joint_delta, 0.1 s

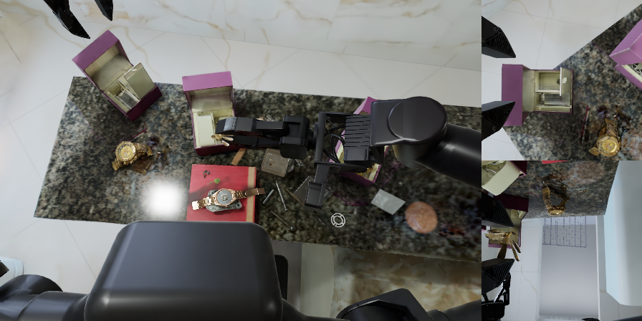R joints 57 -117 -42 -123 17 -27 -19, 337 4 204, 9 98 -18, 2 18 98, 40. L joints -127 41 -123 -65 27 -20 -90, 543 296 234, -1 -2 -100, -80 60 -1, 55. Camera 113 -52 761, 29 4 -96, 9 -100 -1

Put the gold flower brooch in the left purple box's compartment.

R500500500500500500500495 L540541549441601514512501
